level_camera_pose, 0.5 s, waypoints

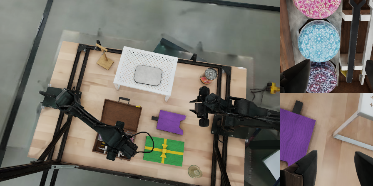R 260 930 194, -59 78 22, 2 -26 96, 34. L -129 1027 26, -11 99 -4, -23 -7 -97, 50. Camera 1147, 0 96 27, 100 0 0
R565732298441578522502474596034 L468757256489599496477493403050

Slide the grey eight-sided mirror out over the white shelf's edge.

R561735314421551533485431571034 L476739301539591489477498403050
